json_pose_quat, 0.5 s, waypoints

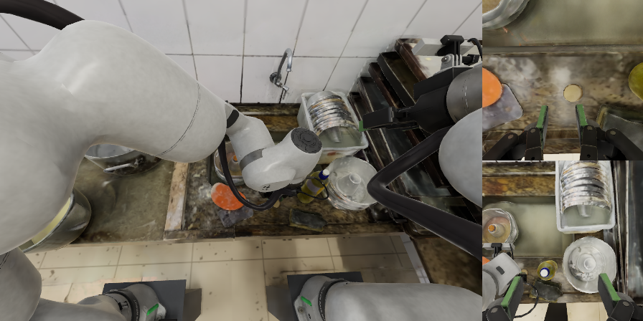R 351 -337 541, 49 1 -87, 2 -100 0, 91. L 313 -159 206, 1 0 -100, 1 -100 0, 39. Camera 73 1 864, 51 -6 -86, -4 -100 5
{"right": {"position": [0.351, -0.337, 0.541], "rotation": [0.002, -0.967, -0.008, -0.254], "gripper": 0.091}, "left": {"position": [0.313, -0.159, 0.206], "rotation": [0.001, -1.000, -0.004, -0.003], "gripper": 0.039}}

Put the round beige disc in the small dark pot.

{"left": {"position": [0.312, -0.177, 0.152], "rotation": [0.001, -1.000, 0.000, 0.000], "gripper": 0.040}}
